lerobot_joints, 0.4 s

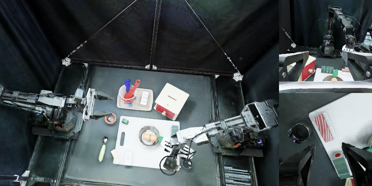R joints 16 2 23 12 66 -56, -131 -156 111, -16 -7 -98, 37 92 -13, 49. L joints 2 -55 68 0 -16 -4, 16 171 305, 4 -100 2, -100 -4 8, 63. Camera -274 25 1056, 44 3 -90, 10 -100 1
{"right_j1.pos": 16.3, "right_j2.pos": 2.4, "right_j3.pos": 22.6, "right_j4.pos": 11.9, "right_j5.pos": 65.8, "right_j6.pos": -55.6, "right_grip.pos": 78, "left_j1.pos": 2.5, "left_j2.pos": -55.3, "left_j3.pos": 68.3, "left_j4.pos": -0.4, "left_j5.pos": -16.0, "left_j6.pos": -3.9, "left_grip.pos": 100}

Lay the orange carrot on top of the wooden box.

{"right_j1.pos": 11.2, "right_j2.pos": 5.9, "right_j3.pos": 12.7, "right_j4.pos": 11.0, "right_j5.pos": 73.8, "right_j6.pos": -40.0, "right_grip.pos": 79, "left_j1.pos": 2.5, "left_j2.pos": -55.3, "left_j3.pos": 68.3, "left_j4.pos": -0.4, "left_j5.pos": -16.0, "left_j6.pos": -3.9, "left_grip.pos": 100}
